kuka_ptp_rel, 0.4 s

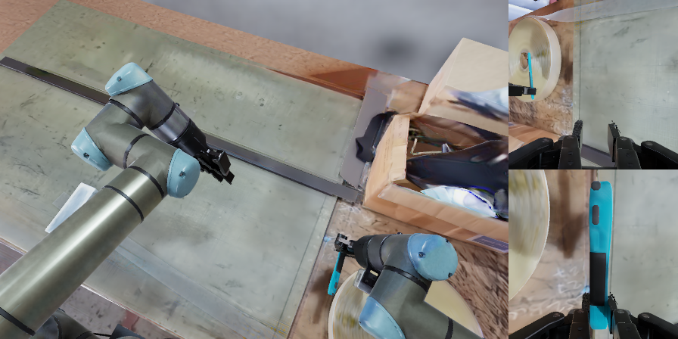R joints 79 -92 122 -127 -72 -7, 483 -145 146, 15 29 -94, 1 95 30, 20. L joints 85 -89 104 -109 -126 -5, 496 198 279, 0 -58 -81, 3 81 -58, 30. Camera 220 -4 952, 42 19 -89, 40 -92 0

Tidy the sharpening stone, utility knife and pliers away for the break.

R: PTP_REL {A1 -4.64, A2 -3.46, A3 7.25, A4 -6.09, A5 -13.34, A6 -7.11}
R: GRIP(0.1)
L: PTP_REL {A1 -0.01, A2 -0.04, A3 -0.09, A4 0.06, A5 -0.05, A6 0.00}
